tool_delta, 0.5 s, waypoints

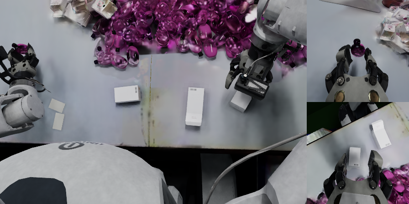R 81 768 113, -32 71 -63, -89 0 46, 66. L -609 785 273, -31 36 88, 93 -5 35, 39. Camera 854, -20 97 11, 98 21 0

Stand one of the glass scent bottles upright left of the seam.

R494488493497500504499 L483499507497506507493
